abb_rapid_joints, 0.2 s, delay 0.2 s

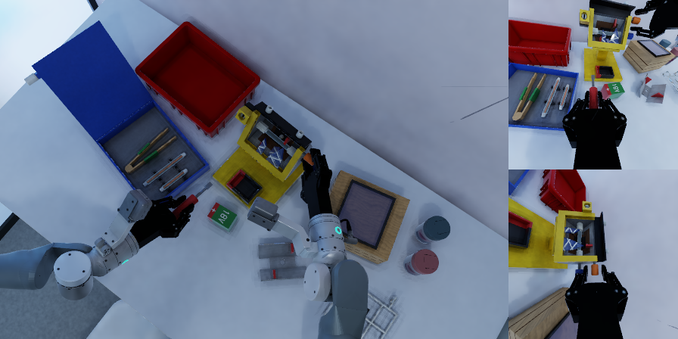R joints 75 36 -88 -68 6 -7 8, 678 -66 159, 72 60 -34, 45 -3 89, 34. L joints -23 45 59 -120 -63 9 52, 466 100 74, 88 -19 -44, -15 -98 12, 20. Camera 383 -143 1030, 23 17 -96, 60 -80 0
T_ROB_R: MoveAbsJ [74.5,35.6,-87.6,-67.5,5.8,-6.7,8.3], vmax, fine, tool0;
T_ROB_R: g_MoveTo 33.7;
T_ROB_L: MoveAbsJ [-22.7,45.3,59.2,-120.0,-63.1,9.2,52.1], vmax, fine, tool0;
T_ROB_L: g_MoveTo 19.8;

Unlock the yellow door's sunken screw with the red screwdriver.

T_ROB_R: g_MoveTo 34.3;
T_ROB_L: MoveAbsJ [-21.1,45.1,65.9,-117.8,-50.0,10.3,52.5], vmax, fine, tool0;
T_ROB_L: g_MoveTo 0.0;
